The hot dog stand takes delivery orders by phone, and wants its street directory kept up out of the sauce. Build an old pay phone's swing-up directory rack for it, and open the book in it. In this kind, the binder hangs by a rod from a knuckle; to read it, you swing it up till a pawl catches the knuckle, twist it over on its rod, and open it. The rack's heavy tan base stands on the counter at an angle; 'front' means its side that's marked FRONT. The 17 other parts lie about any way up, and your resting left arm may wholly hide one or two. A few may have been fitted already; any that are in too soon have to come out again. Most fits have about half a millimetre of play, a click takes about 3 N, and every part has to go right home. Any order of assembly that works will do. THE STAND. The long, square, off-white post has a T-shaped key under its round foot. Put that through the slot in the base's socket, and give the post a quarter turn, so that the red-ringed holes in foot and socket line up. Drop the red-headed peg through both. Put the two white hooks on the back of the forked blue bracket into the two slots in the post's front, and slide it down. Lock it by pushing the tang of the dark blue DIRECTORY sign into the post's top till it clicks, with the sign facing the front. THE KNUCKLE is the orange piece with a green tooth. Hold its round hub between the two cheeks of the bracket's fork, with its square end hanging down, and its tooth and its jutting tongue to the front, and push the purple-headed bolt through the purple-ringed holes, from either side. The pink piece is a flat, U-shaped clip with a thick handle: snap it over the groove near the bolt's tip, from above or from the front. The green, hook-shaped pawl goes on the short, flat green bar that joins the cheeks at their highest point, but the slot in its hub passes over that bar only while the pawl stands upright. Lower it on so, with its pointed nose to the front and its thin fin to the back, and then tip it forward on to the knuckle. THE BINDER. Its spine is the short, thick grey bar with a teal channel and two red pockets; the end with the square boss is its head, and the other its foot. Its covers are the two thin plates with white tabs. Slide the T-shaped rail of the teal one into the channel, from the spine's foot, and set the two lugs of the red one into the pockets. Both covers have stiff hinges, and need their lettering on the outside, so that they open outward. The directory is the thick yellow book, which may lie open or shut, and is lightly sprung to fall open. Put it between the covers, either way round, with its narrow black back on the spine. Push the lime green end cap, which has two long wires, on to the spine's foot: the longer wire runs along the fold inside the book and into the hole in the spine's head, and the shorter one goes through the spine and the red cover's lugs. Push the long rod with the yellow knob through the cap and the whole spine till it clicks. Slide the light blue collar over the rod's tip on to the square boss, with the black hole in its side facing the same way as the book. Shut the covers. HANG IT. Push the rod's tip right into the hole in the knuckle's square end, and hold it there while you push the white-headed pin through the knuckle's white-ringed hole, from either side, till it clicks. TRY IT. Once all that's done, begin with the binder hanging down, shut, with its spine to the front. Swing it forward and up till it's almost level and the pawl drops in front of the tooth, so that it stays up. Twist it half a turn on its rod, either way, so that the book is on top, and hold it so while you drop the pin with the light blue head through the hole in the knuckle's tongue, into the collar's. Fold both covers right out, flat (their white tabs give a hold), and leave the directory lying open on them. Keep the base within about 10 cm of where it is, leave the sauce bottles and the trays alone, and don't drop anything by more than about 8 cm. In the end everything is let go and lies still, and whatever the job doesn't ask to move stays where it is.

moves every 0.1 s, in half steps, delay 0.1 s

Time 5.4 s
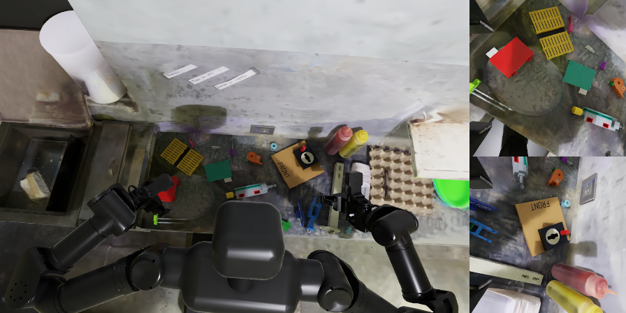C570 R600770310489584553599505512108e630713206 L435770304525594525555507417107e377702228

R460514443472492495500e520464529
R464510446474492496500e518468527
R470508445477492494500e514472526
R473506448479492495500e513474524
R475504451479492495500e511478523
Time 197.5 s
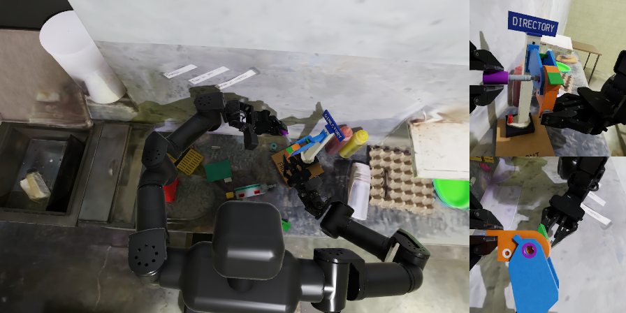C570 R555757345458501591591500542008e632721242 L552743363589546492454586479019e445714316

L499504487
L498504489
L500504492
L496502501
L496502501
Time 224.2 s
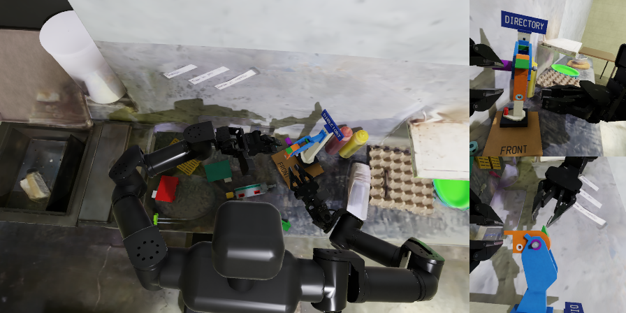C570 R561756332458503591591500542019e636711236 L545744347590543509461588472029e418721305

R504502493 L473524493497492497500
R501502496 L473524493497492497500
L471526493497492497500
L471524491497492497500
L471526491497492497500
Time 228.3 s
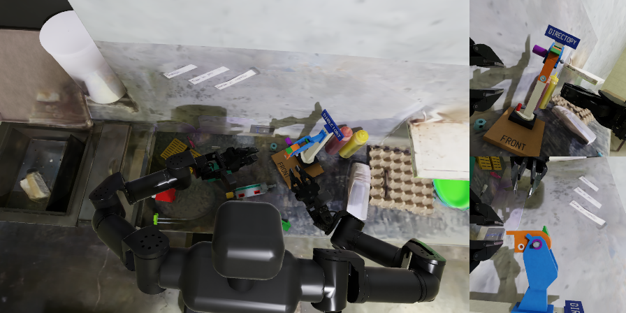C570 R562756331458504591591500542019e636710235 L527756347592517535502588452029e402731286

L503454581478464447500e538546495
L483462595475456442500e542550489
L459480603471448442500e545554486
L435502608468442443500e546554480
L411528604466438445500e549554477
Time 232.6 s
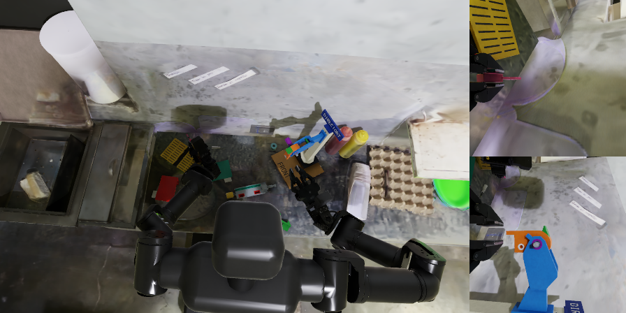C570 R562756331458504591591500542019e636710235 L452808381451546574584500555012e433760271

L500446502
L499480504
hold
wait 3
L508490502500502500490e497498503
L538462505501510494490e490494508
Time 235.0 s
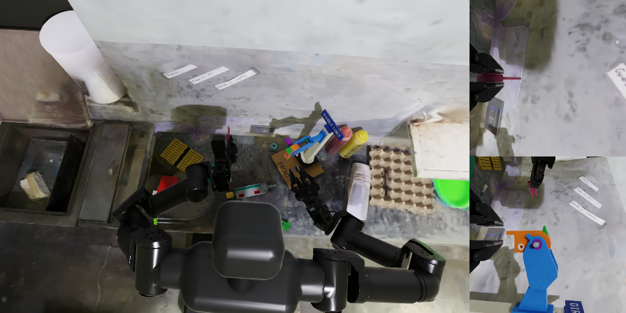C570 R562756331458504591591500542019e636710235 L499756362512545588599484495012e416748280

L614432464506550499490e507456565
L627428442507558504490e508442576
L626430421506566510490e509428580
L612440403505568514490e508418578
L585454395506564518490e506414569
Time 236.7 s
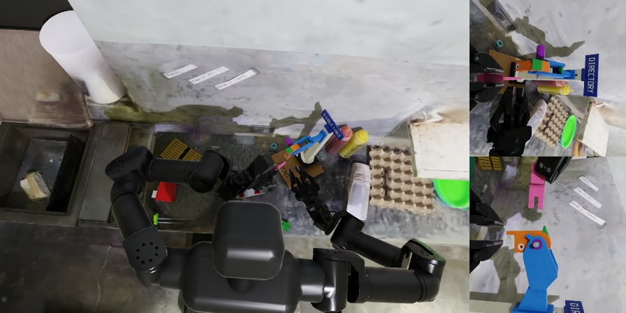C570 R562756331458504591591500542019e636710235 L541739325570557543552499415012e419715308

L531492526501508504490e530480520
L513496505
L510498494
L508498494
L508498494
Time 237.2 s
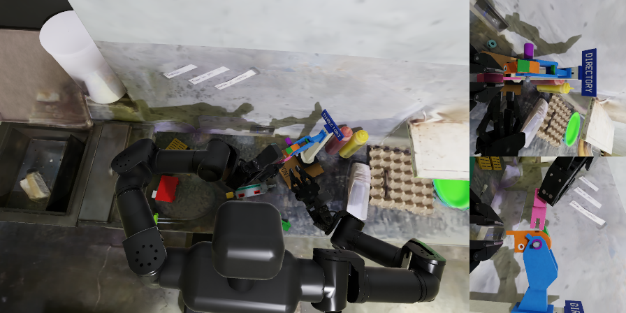C570 R562756331458504591591500542019e636710235 L546738330570559540549501413012e425711312

L508498494
L505498495
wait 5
L500504508501504494490
L499506514505506489490
L489512520502502490490
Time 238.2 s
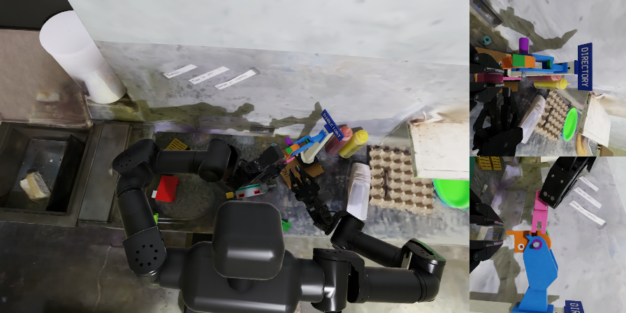C570 R562756331458504591591500542019e636710235 L548738330574556538545501411012e425712312

L492510515
L501508513
L505506514
L511504507
L508502502
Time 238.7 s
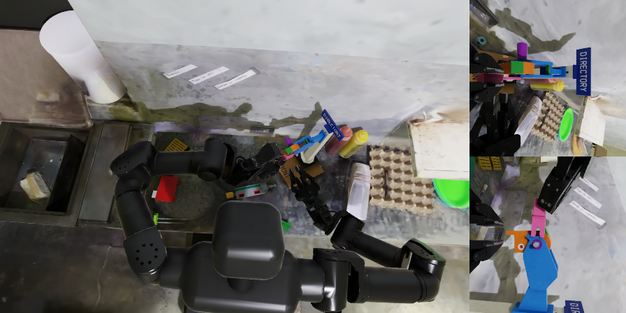C570 R562756331458504591591500542019e636710235 L548739333575554538545500411012e423714311

hold
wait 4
L501500502
L503500505
L507502506
L511502507
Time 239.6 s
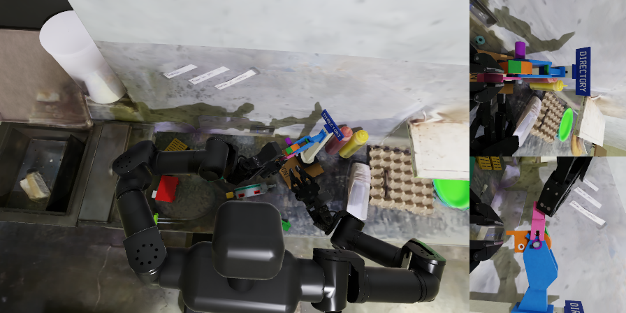C570 R562756331458504591591500542019e636710235 L549739334575553538545500411012e425714311

L511502507
L511500507
L507500504
hold
hold
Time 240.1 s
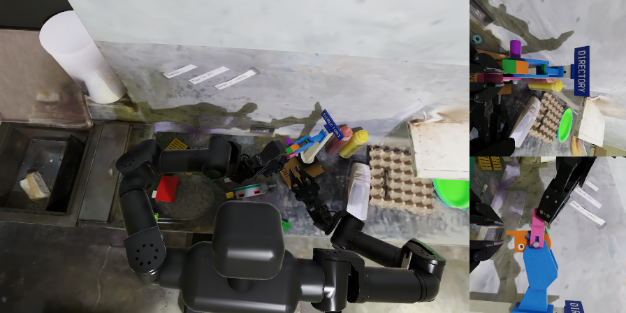C570 R562756331458504591591500542019e636710235 L552740335575553538545500411012e427714312

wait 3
L503502503
L507502504
L509500504
L509500504
L509502504
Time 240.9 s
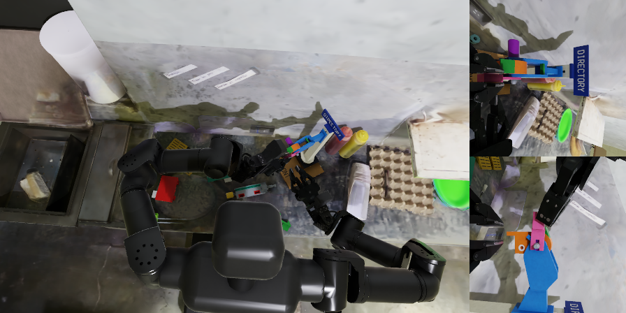C570 R562756331458504591591500542019e636710235 L553740336576553538545500411012e428714312

L509504506
L505502503
hold
hold
hold
hold
L500504500
L500504500
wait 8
L502500500496500507490
L505498503492500517490
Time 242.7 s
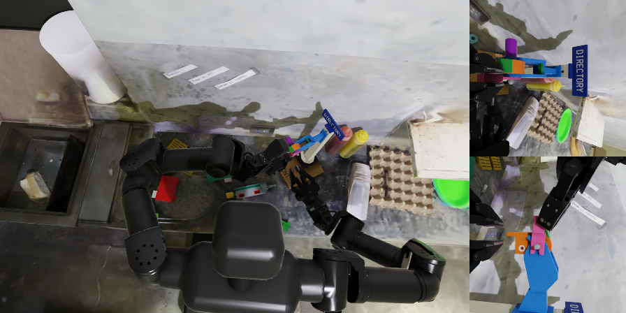C570 R562756331458504591591500542019e636710235 L555739336575554538545500411012e430713313

L507494506491498519490
L507492506492498517490
L505496505496500509490
L505498505
L503500503
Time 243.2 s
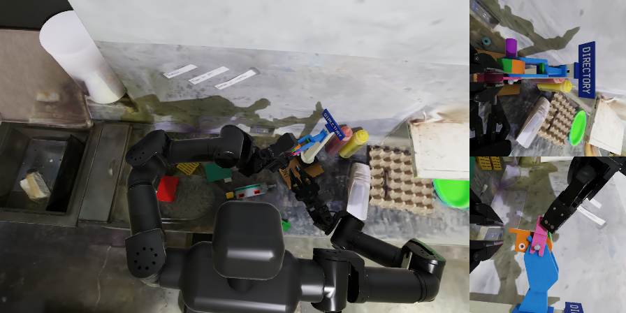C570 R562756331458504591591500542019e636710235 L555738337568565534545500411012e437706317

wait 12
L502500500
L500500500
L501496502495500511490
L503494503489500520490
L507490506490500524490
L506490508490500524490
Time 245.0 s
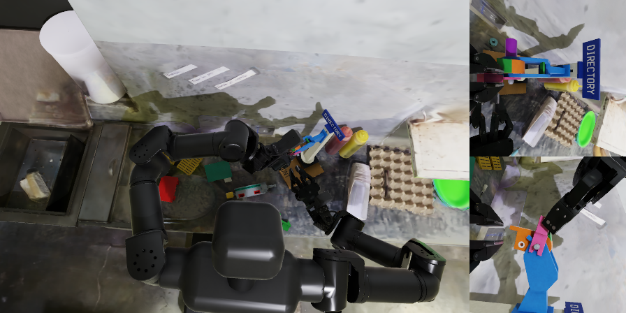C570 R562756331458504591591500542019e636710235 L556737336561573531545500411012e442701318

L506490508490500524490
L506490510490498524490
L508494510495498513490
L508498510
L503502505e500488500
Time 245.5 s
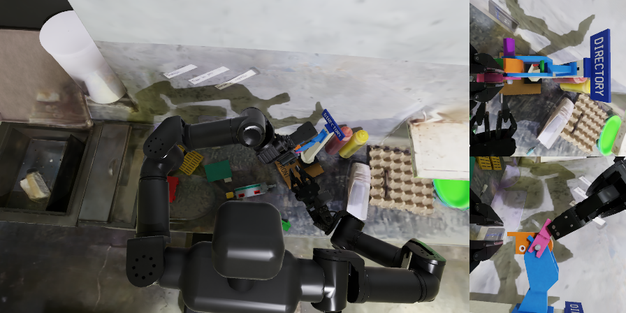C570 R562756331458504591591500542019e636710235 L557736337547585524545500410012e454689319

L503500505e498488500
L501500506
L501500506
L501500506
L501500506
L501500506
L501500506
L501500506
L501500506
L501500506
L501500506
L501500506
L501500506
L501500506
L501500506500498498514
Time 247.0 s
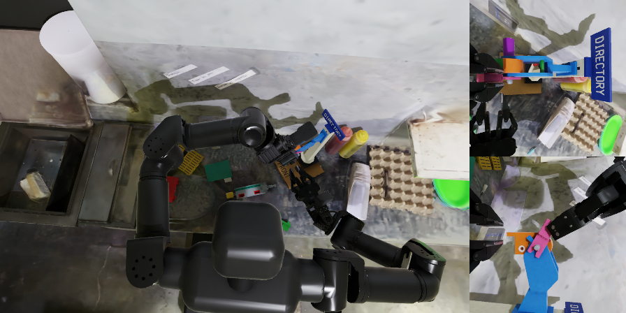C570 R562756331458504591591500542019e636710235 L557736337547585524544501410012e454688319

L501500506500498498510
L499502504500498500507
hold
hold
hold
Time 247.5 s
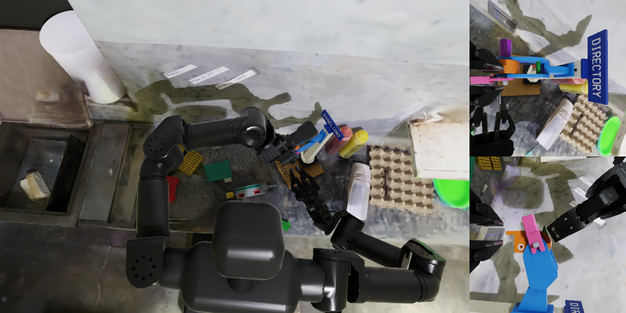C570 R562756331458504591591500542019e636710235 L558736338547584525545501411021e453687319

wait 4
L491484496e490488500
L474456488e474466498
L469446491e468458496
L481468502e480474497
L491492502
L495498503
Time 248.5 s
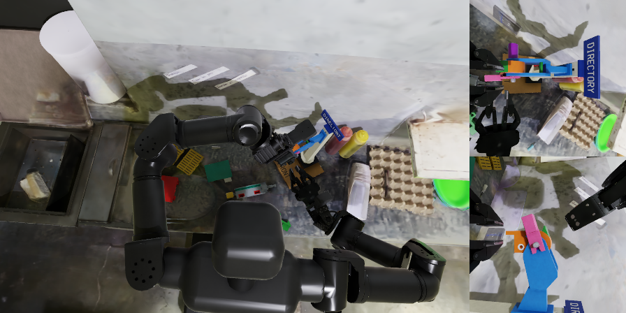C570 R562756331458504591591500542019e636710235 L554729335548585524545500411021e450682319

L497496505
L497498505
L497498503
L497498503
hold
L493506502504502501500e496498499
L480520507517508508500e488492499
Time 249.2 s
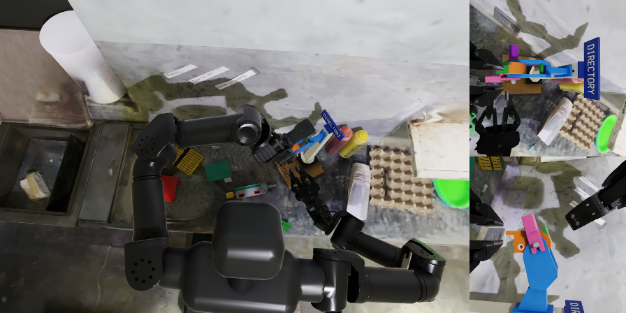C570 R562756331458504591591500542019e636710235 L553729336547584525545501411021e449682319

L462534513531516518500e482482498
L445544516541522524500e475474494
L434546517547528526500e467468492
L429544514549530528500e465468492
L428538507544530529500e467468490
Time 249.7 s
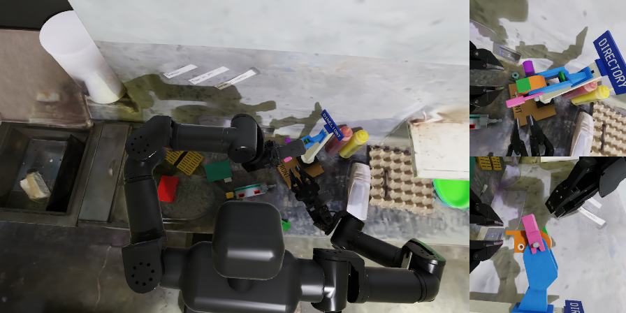C570 R562756331458504591591500542019e636710235 L542738341539580546526538411021e444677318

L438532502535528525500e470472489
L451522498526524519500e474478490
L468514496516514512500e483486494
L486506497505506505500e495494497
hold
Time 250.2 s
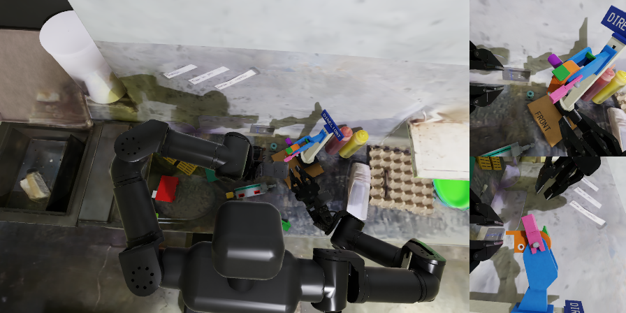C570 R562756331458504591591500542019e636710235 L530744341537573557501562421021e438671316

hold
hold
hold
R503504503498502501500e500500500
R513516507490514508500e498508501
R524536512478528513500e496516501
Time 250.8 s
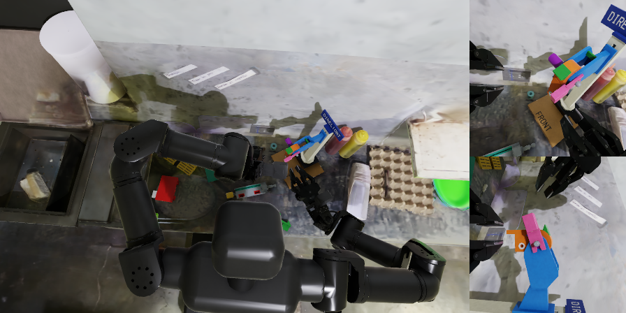C570 R563757332461505592592502539019e636711235 L529744342537573558501562421021e438671315

R525558506466536521500e493524502
R529584492456544522500e491530502
R524608469445548522500e489536503
R510624441436548519500e485538503
R495632408428544518500e485540503
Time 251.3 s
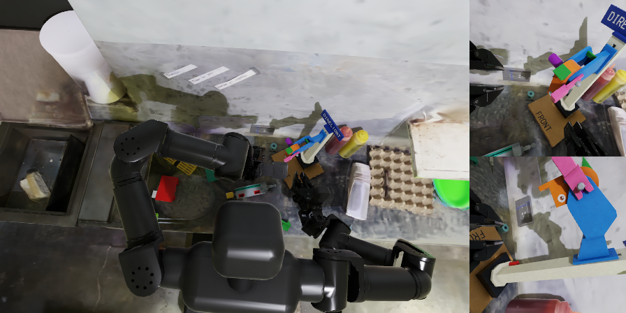C570 R572778329496538592597525494019e634717236 L529744342537573557501562421021e438671315

R478626379424536515500e483540502
R464610360424528508500e483538502
R454586351427520505500e481538502
R451560354436512503500e484534500
R455538370446506501500e485526501
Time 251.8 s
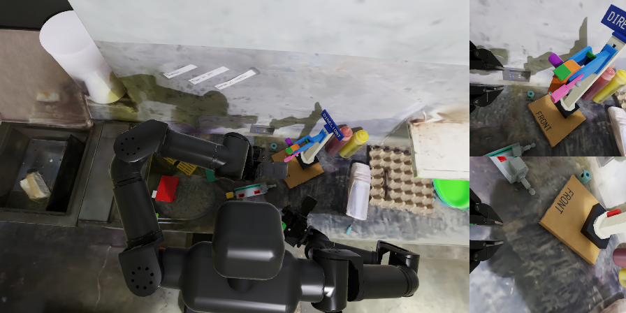C570 R567807296514588546587511452019e630726236 L529744342537573557501562421021e438671315

R465522399458502502500e488520499
R477508441475500502500e494512501
R491502479492500500500e496506501
R495500497
hold
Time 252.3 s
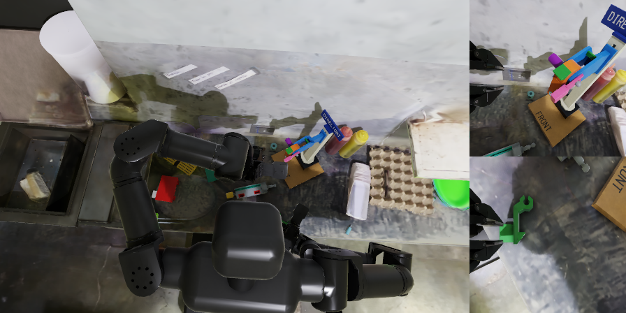C570 R561811278514596522586499449019e628730236 L529744342537573557501562421021e438671315

hold
hold
R501510504500500500534
R504522507500500500534
R506528508500500500523
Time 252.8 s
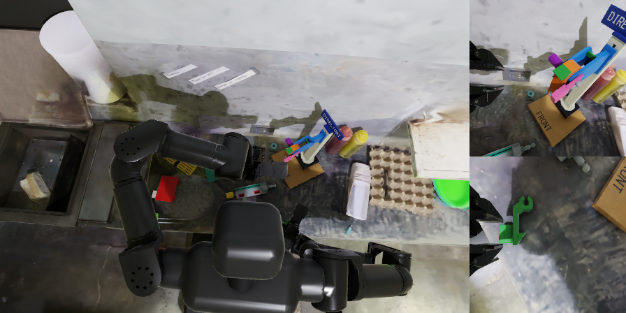C570 R561812278514596522586499449038e628730236 L529744342537573557501562421021e438671315

R503518503500500500506
R501518502
R501522504
R503526505
R503528505
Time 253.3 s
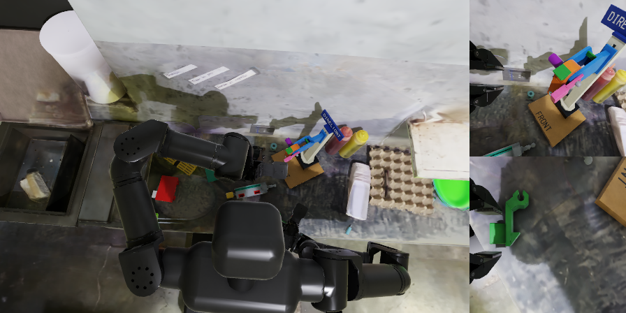C570 R562818280514596523586499449052e627732237 L529744342537573557501562421021e438671315

R503518503498500500460
R502506500498500500460
R500500502500500500460
R500500502500500500469
R500500500500500500469
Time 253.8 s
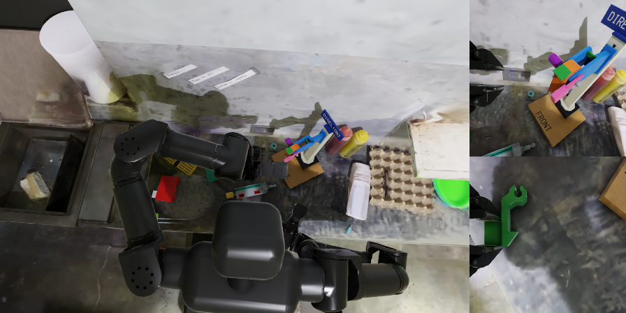C570 R563821280514597522586499449032e626732237 L529744342537573557501562421021e438671315

R500500500500500500469
R500488500
R500476500
R500468502
R500468502
R500468502
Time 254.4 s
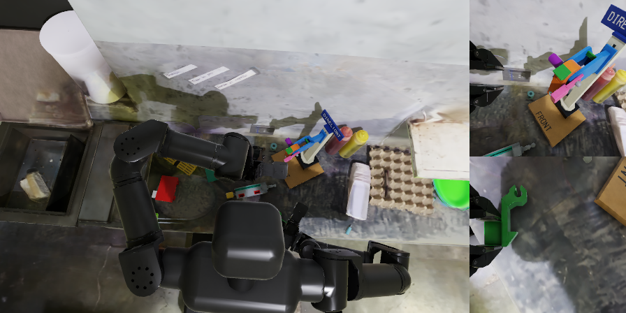C570 R563816280514597522586499449032e627731237 L529744342537573557501562421021e438671315

R498472500
R498472500
R500470500
R500468502
R500468502
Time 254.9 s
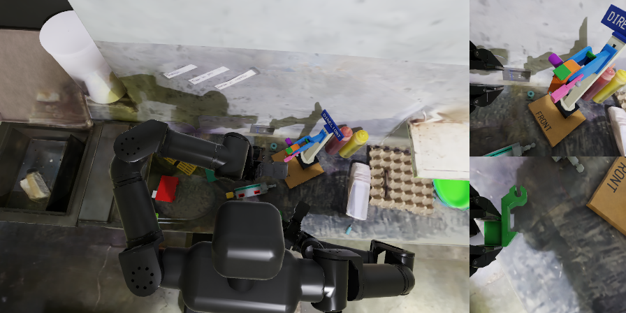C570 R563809280514597522586499449032e629728237 L529744342537573557501562421021e438671315

R498468501
R500470502
R500482502
R500494500
hold
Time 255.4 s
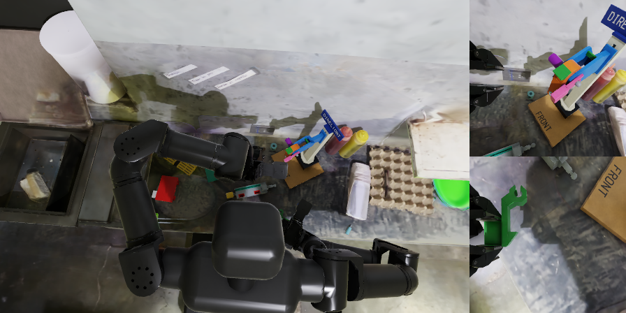C570 R562803280514597522586499449032e630726237 L529744342537573557501562421021e438671315

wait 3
R499494504504500501490e501498496
R498482518514498501490e502496490
R498466534526498502490e504496484
R496450544536500503490e503494478
R495434548543500502490e502494474
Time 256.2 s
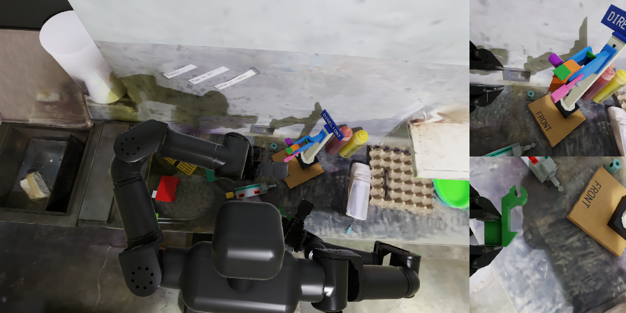C570 R562798286513592536586507450032e631725235 L529744342537573557501562421021e438671315

R493422546544498504490e503492472
R494418542544498504490e504488474
R496422532538500503490e503492478
R495436521530498503490e502494482
R497458514518498502490e501494488
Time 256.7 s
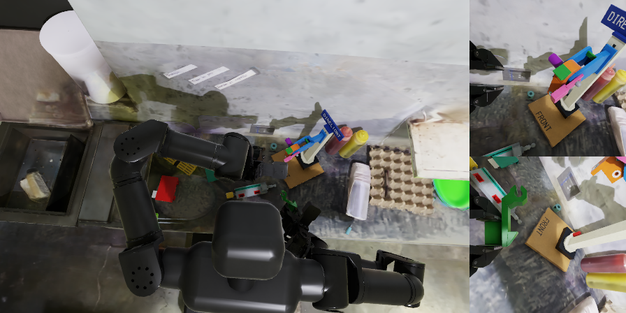C570 R561778297511572569587527458032e632723229 L529744342537573557501562421021e438671315

R499486504e501500496
hold
hold
hold
hold
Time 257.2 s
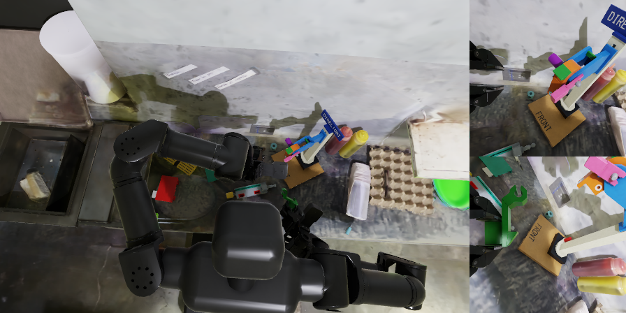C570 R561774298510568572587530460032e632722228 L529744342537573557501562421021e438671315

R500494508504500499490e500502500
R501480529515498499490e500502502
R502460558529496499490e499502504
R506438586544492496490e499504506
R506412602558488491490e498504508
R509388607567486487490e498506508
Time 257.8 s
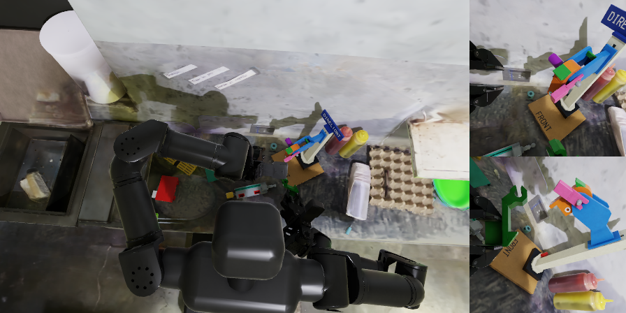C570 R560764312506548588589537474032e632723229 L529744342537573557501562421021e438671315

R506366604574482483490e498506510
R505350592578480474490e497504512
R499342574581478464490e499504512
R493344554583476456490e499504512
R488356534581476447490e500504510
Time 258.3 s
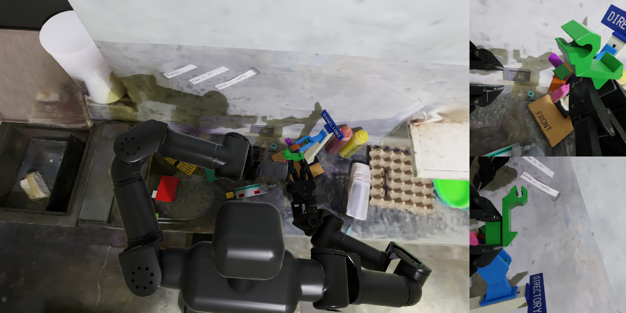C570 R559726334488480597597518516032e631724231 L529744342537573557501562421021e438671315

R485380519572480439490e500502510
R487408511566486430490e500500508
R493442513559492424490e501500506
R506472520550498421490e501500506
R522494530540504421490e501500504
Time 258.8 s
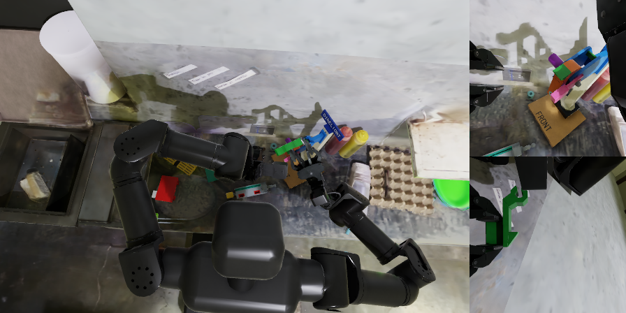C570 R553703337446450567580445523032e631724234 L529744342537573557501562421021e438671315

R540512540531510423490e501498502
R560524551524516428490e501500502
R575528555516520434490e500500502
R584524553512522443490e500498500
R585520547507522454490e500498498
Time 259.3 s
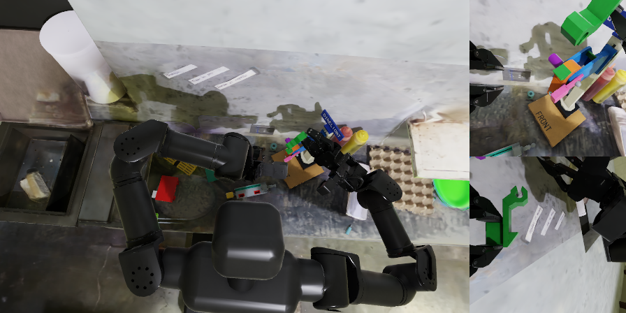C570 R564710348427481565527404502032e631724234 L529744342537573557501562421021e438671315

R577516537503520464490e500498498
R563508528502516474490e500500498
R539504516501510486490e500500498
R517500506501504496490e500500500
R504500501
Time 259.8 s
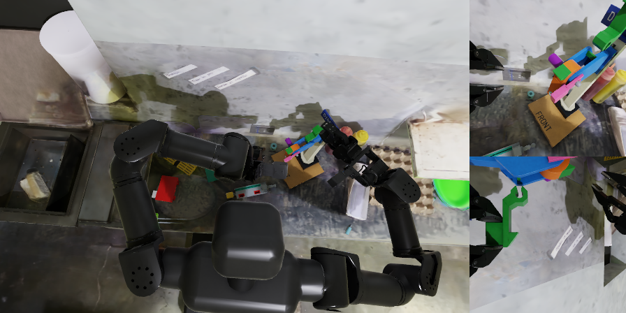C570 R578713355433497574501400498032e632723234 L529744342537573557501562421021e438671315

hold
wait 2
R501504502
R499506504498500500490
R499508504496498499490
R499508504
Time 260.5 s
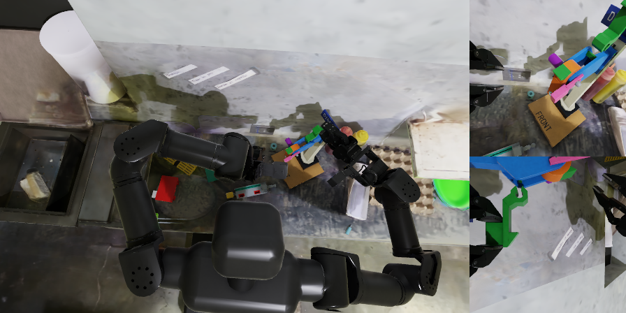C570 R578715356433498574501400499032e632723235 L529744342537573557501562421021e438671315

R499508504499498498490
R497508503
R499504504
hold
hold
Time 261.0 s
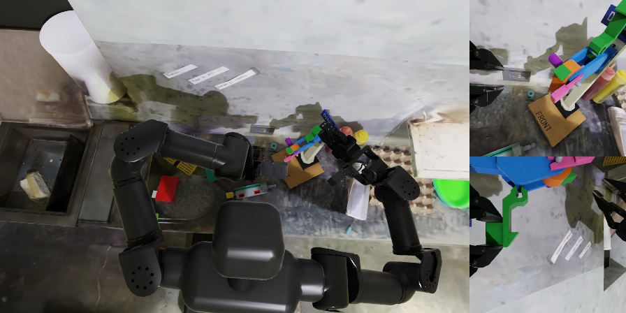C570 R578716356432500574500400500032e632723236 L529744342537573557501562421021e438671315

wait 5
R500504498
R500508498
R500510500
R500510500
R500510500
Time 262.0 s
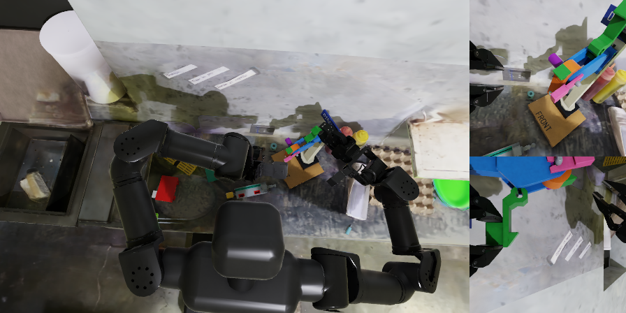C570 R578717356432500574500400499032e631723236 L529744342537573557501562421021e438671315

R502508500
R500506500
hold
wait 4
R500504500
R500508500500498500490
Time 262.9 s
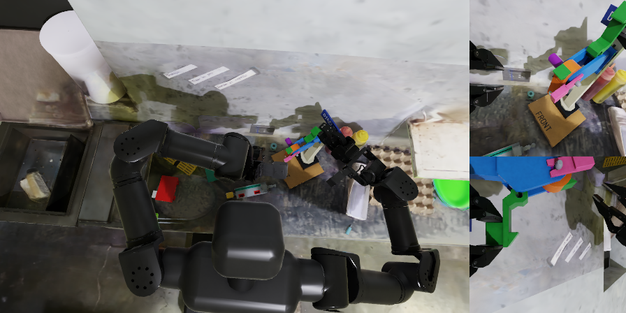C570 R578719356432500574500400500032e631724236 L529744342537573557501562421021e438671315

R500510500
R502508500
R502508500
R500510500498498501490
R500510502
